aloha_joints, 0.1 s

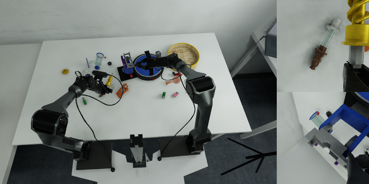R joints 12 117 -81 77 46 19, 453 -34 140, 33 80 -50, -68 -16 -71, 16. L joints -15 88 -53 -13 41 13, 309 177 92, 26 -22 -94, -36 -92 12, 10. Camera -144 -4 924, 46 -1 -89, -6 -100 -1
[-0.264, 1.532, -0.921, -0.225, 0.710, 0.219, 0.10, 0.208, 2.037, -1.417, 1.347, 0.800, 0.331, 0.16]

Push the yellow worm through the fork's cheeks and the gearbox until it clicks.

[-0.351, 1.396, -0.768, -0.276, 0.634, 0.067, 0.00, 0.208, 2.037, -1.417, 1.347, 0.800, 0.331, 0.00]
